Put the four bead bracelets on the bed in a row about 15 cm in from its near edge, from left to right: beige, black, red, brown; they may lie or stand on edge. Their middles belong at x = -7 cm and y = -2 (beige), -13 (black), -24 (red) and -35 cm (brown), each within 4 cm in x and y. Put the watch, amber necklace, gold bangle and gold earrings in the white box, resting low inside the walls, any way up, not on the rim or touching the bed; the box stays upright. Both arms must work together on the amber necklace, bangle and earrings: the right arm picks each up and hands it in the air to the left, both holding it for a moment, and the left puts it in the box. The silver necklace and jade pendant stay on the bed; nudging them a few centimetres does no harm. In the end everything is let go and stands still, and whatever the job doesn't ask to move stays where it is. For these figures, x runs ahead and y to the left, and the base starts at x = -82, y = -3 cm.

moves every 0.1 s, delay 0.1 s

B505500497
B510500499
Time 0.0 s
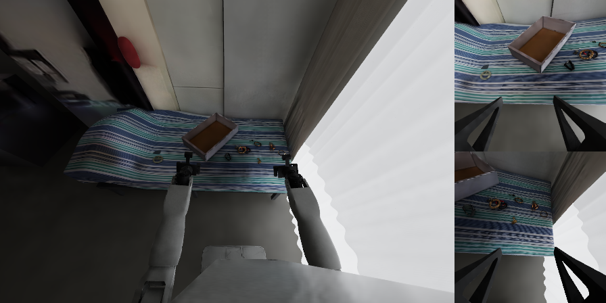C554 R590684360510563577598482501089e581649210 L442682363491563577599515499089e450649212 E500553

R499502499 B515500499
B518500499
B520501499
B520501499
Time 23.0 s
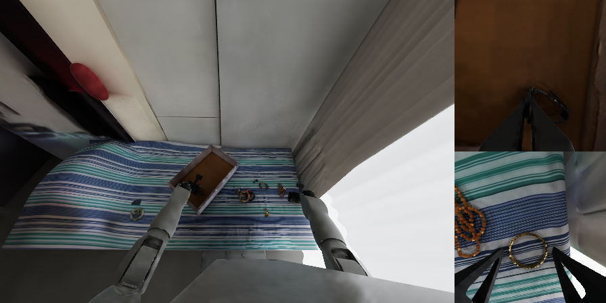C554 R630760328506597525597500476083e594649229 L446754347521591536585500448011e435647235 E500553

R499501501500499500490e504499500 L501501499500500500515
R499501500500499499490 L501501499
R501500500500500499490 L501501499
R501500499500501500490 L501501499
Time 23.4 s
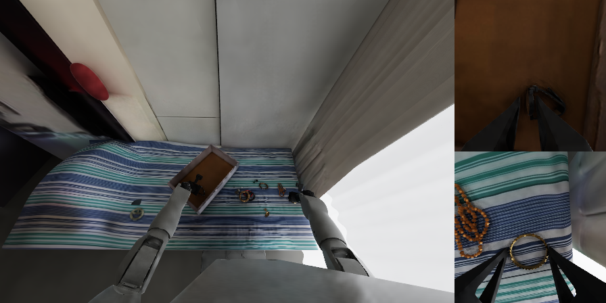C554 R629760328505597525597501477069e595648229 L446754347521591536585501448028e435647235 E500553

R501500499500500500490 L501502499
R500501499500500500490 L501502498
R500501499500500499495
R500501499500500499495
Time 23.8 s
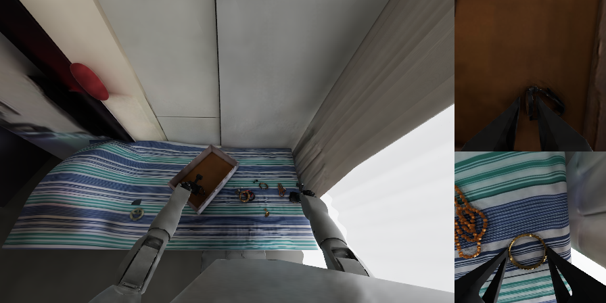C554 R630760328505597525597501476065e595648229 L446754347522591536585501448028e435647234 E500553

R499493499500500500495 L500493499
R499485500500500500505 L500484499
R496473500 L503470498500500498500
R494468497 L503462495500499497500
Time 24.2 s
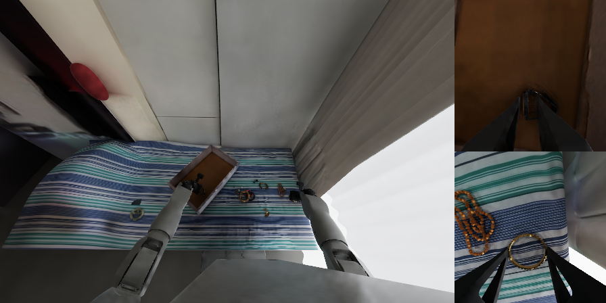C554 R629755330505597525597501477065e595649227 L449750347523590536585500447028e435647232 E500553

R481474496501503503500 L507464491501497494500
R470485495502506506500 L516471488502497491500
R460491495502506509500e479506483 L523476484502497489500
R466498495501503507500e489504488 L517489486500499493500
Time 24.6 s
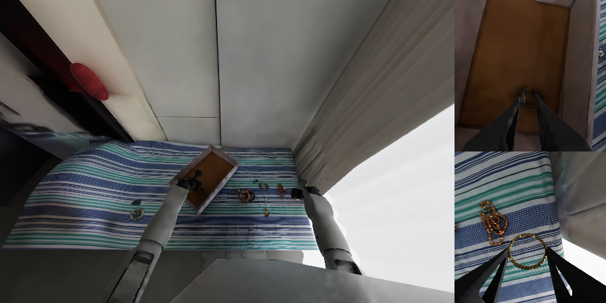C554 R625745329503596527595505471065e592650220 L452735346529587541587494451028e431648223 E500553

R472497495501503505500 L521490486500499493500
R475493496501505505500 L524485488501497491500
R466491497502507507500 L531478487502497489500
R454493497502506509500 L533487483502497488500
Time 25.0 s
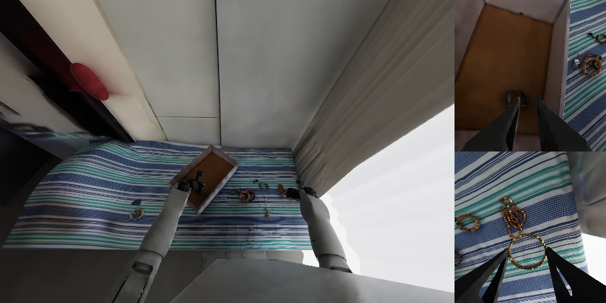C554 R615742329498596529593513465065e586652215 L460728342537582543587486453028e433649216 E500553

R449494496502506510500e472504487 L533492482502496487500
R456494496501506508500e478502487 L530495484502496487500
R463493496502506507500 L531497483501497488500
R466491497502506507500 L534497484502497487500
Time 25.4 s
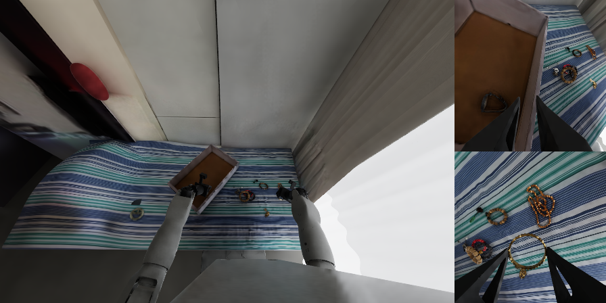C554 R597739328488594532587525458065e575653212 L472725337548574548586473456028e440651207 E500553

R464491497502506508500 L534497485503496487500
R456492496502506508500e480500487 L536499483502496487500
R455492496502506508500e483500485 L537500481502496487500
R462493495502505507500 L535499483502497488500
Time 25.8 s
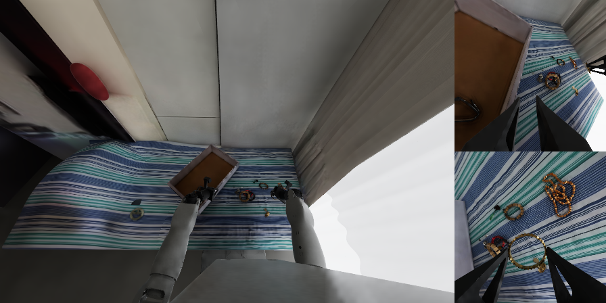C554 R583735328481591536580536452065e566653208 L485723332557563553582460459028e448652200 E500553

R471493495501507506500 L535499483502497488500
R463491497502507508500e482498487 L535498484502496487500
R457490498503506509500e488498486 L534499484502496487500
R460491496502505508500 L535500482501497487500
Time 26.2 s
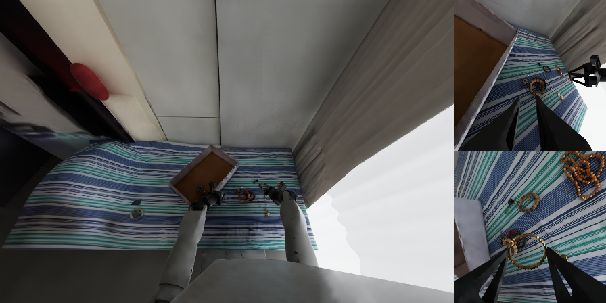C554 R570732327475588541572545447065e559653204 L499721327564550559576449461028e457652194 E500553

R471493495501507506500 L535501482501497487500
R467492497502507507500e489498487 L533500484502496488500
R456490497502506509500e492498485 L531500485502496487500
R461491495502505508500 L529500486502496487500e509498492
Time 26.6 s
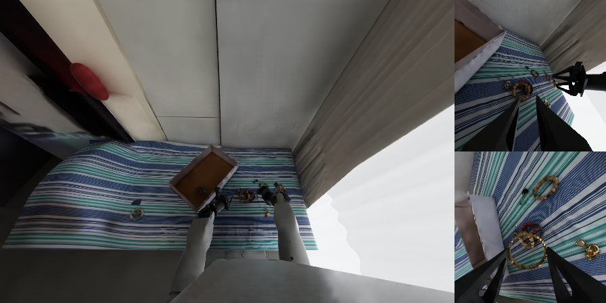C554 R555728327470583546562554443065e554652200 L511721321568536563568438462028e466652190 E500553

R478494495501507505500 L524501487501497489500e503499495
R483496496500505504500e504500490 L514502491501499494500
R479496498500503504500e512501491 L505503494501498496500
R485496498501501503500 L508501495501498496500
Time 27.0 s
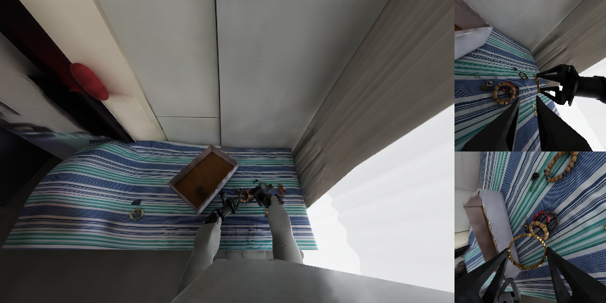C554 R544725326466580549553560439065e551651196 L521720317570525566561430462028e470651188 E500553

R498498498501504501500 L512500493500499496500e495500498
R491497497501503502500e512501493 L513500493500499496500e493500498
R487498497e519502493 L509501494500500497500
R492498497500500501500 L497504498
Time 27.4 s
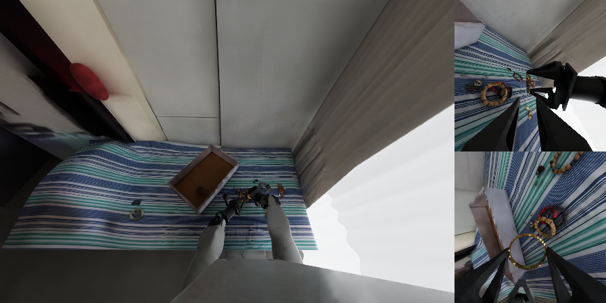C554 R539724326465578552549563439065e554651194 L527719315571520568557427463028e470651187 E500553

R507501499 L497503499500499499500
R499499499500502501500e514501497 L499501499501499498500e490501502
R490498498e516501496 L500501498500499497500e489501502
R494498497500501501500 L498502498500500498500
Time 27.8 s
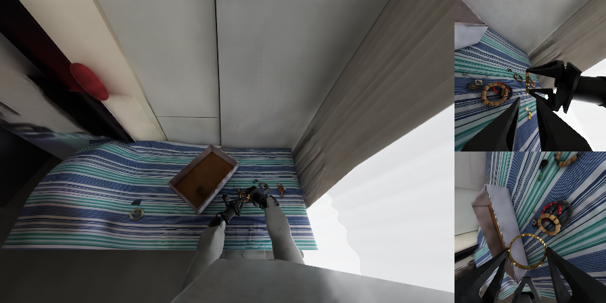C554 R536723326464577552547564438065e558652193 L527719314570518569555425463028e469651187 E500553

R505500499 L495502501
Re505500498 L497501501
R498500498e505500499
R499500498
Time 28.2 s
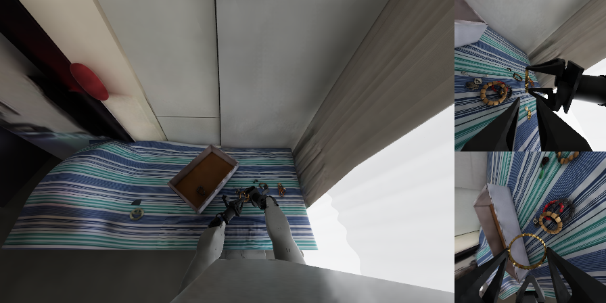C554 R536723326464577553545564438065e561652193 L527720314570518569555425464028e467651187 E500553

R503500499
R502500499
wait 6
L503502506
L505503512
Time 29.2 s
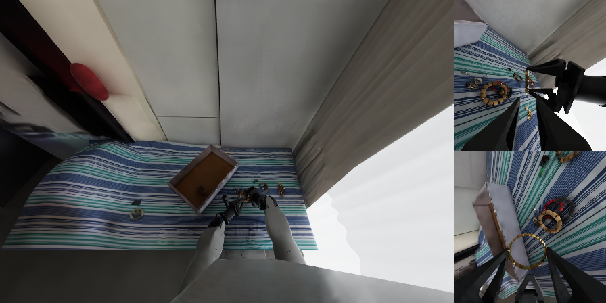C554 R536723325465577553546564438065e561652192 L526720314570517569555425464028e467651188 E500553

L509503515
L510500514e498503516
L511499510e497502513
L509501506
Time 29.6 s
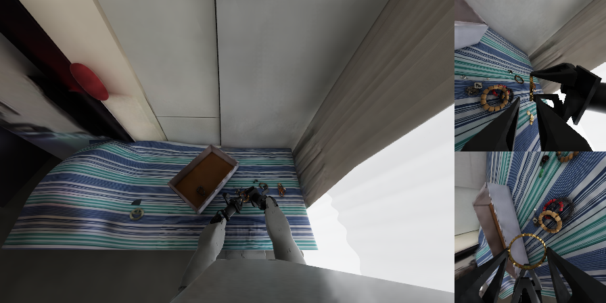C554 R536723325465577553546564438065e561652192 L529721319570517569554424464028e467652193 E500553

L501503505
L502504504
L505502505
L507501506e496501509
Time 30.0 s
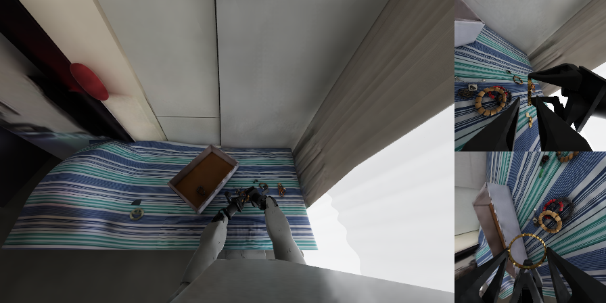C554 R536723325465577553546564438065e561652192 L530722321570517569554424463028e467652196 E500553

L506500505e494501508
L505499502501501500495
L497501502500500501495
L497502500500500501490
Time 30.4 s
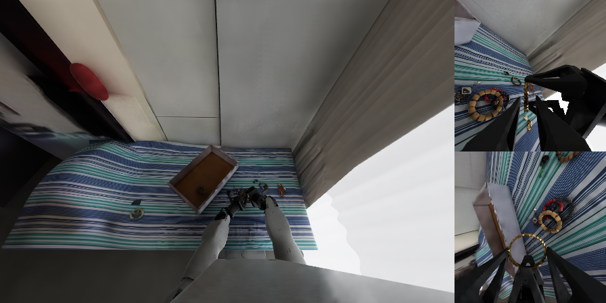C554 R536723325465577553546564438065e561652192 L533721322570517569554424463026e467653198 E500553

L499501499500500500490
L501501499500500500490
L501501499500500500492
L501501500500500500494
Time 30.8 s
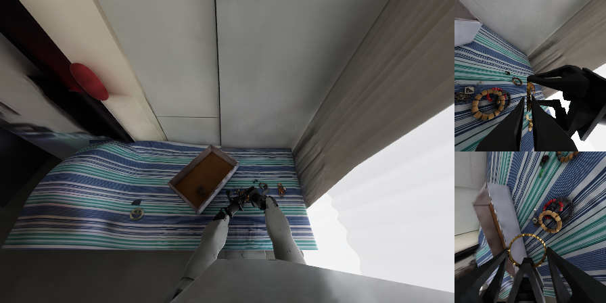C554 R536723325465577553546564438065e561652192 L533722322571516569554425463008e466653198 E500553

L500501500499500500495
L500501500499500500495
L500501500500500501495
L500501500500500501495
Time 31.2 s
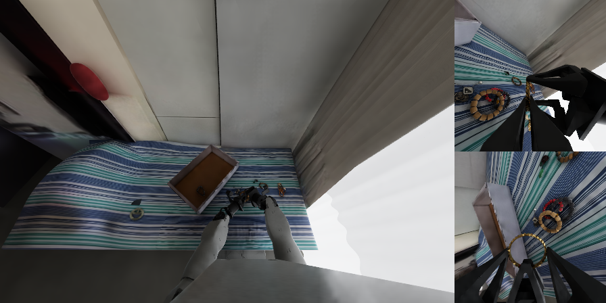C554 R536723325465577553546564438065e561652192 L533722322571516569554425463007e466653198 E500553

L500501500499500500505
hold
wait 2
R500500500500500500517
R500500500500500500517
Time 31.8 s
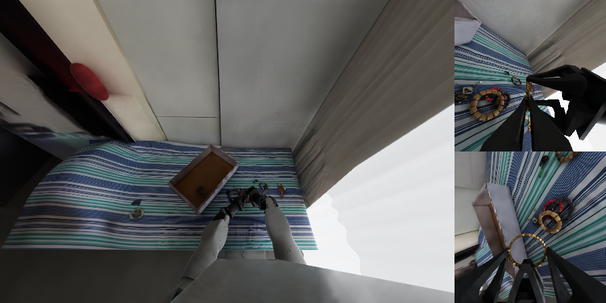C554 R536723325465577553546563438067e561652192 L533722322571517569554424463007e466653198 E500553

R499500500500500500512
hold
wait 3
R505493497
R511487494
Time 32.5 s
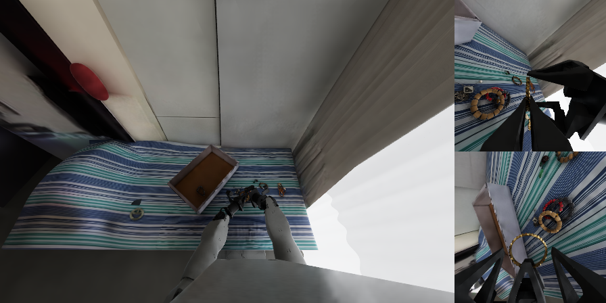C554 R536723325465577553546563438080e562652192 L533722322571517569554424463007e466653198 E500553

R515491491501494497500e525500492
R516501488500488494500e536500496
R519510488500483491496 L495498507
R522513491500483490500 L490497513
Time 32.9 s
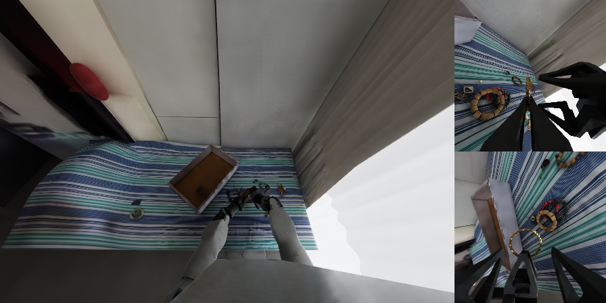C554 R540720322463579549555561443080e570652190 L533722322571517569554424463007e466653199 E500553

R517513492500482491495 L481494523e486502515
R514511494501483492500 L476492529500499500500e484502518
R512507497501488494500 L479493523
R512508496500490494500e534496510 L477494520496497501500
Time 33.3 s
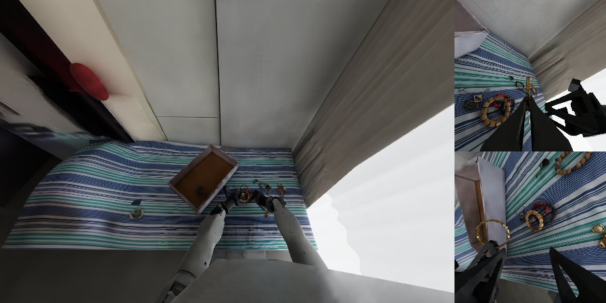C554 R546725318462583541573554458074e584651192 L525720330570517569554424464007e462653203 E500553

R510509495500489494500e537495512 L474494517492496501500
R511509495501487493500 L472493517491495500500
R520509498501488492495 L469493518492495500500
R516509497500488493495 L467495518492495501500
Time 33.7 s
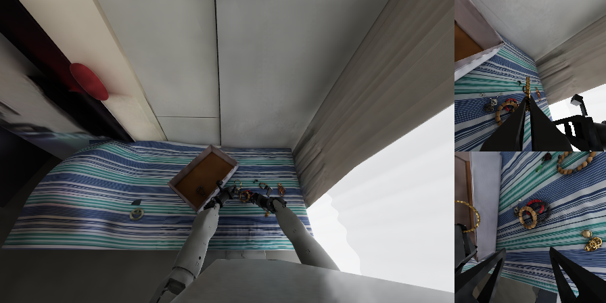C554 R549728315463586536583548470073e596649196 L515718338566526571557421476007e459653205 E500553

R510509495500487494500e534491517 L468495518493495501500
R510509495500487494500e537489518 L469494519493495501500
R516508497501487493500 L469495520492495500500
R522507501501489492500 L470495520492496500500
